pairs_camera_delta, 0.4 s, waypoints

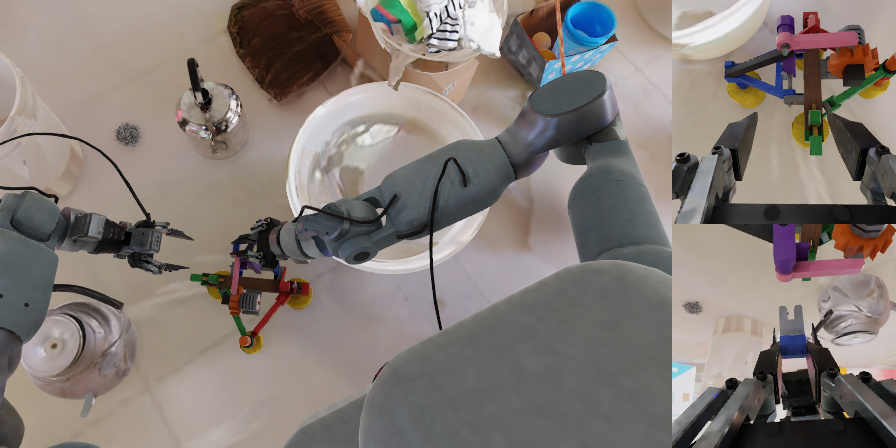R -197 48 931, -77 13 63, -7 96 -29, 20. L -306 60 986, 65 22 73, -7 97 -23, 58. Camera 1198, 0 -31 -95

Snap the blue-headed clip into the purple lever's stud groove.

R: position x=-9 y=+1 z=+10 rotation rx=-1.1 ry=+2.0 rz=+0.2 grip=-20 | L: rotation rx=+0.0 ry=+0.1 rz=+0.0 grip=+1
